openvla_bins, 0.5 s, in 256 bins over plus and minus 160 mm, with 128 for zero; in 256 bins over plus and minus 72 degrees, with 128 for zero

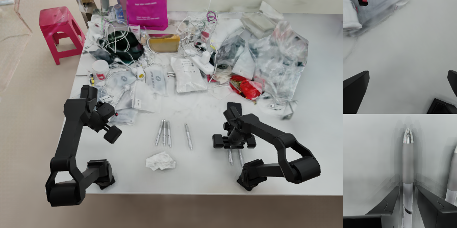R 279 161 953, -1 53 85, 100 0 1, 18. L -275 68 845, 9 36 93, 81 51 -28, 86. Camera 913, 1 -51 -86

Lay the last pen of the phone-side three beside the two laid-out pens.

101 96 98 128 127 126 56 128 128 128 128 128 128 255
